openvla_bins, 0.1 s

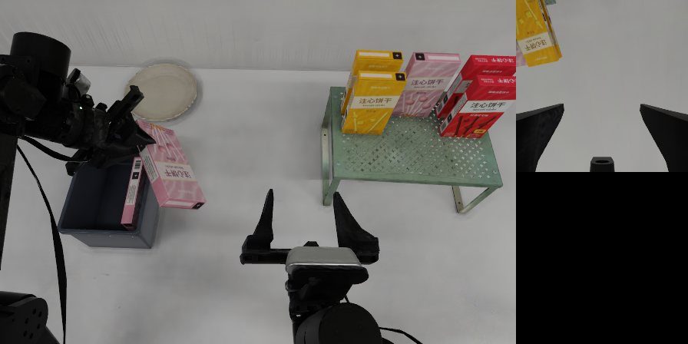R 62 37 497, -3 -90 44, -98 -5 -17, 88. L -178 -41 588, 54 16 83, -72 60 35, 17. Camera 784, -1 -48 -88

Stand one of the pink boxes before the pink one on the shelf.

121 133 122 132 127 128 255 138 129 125 111 142 116 29
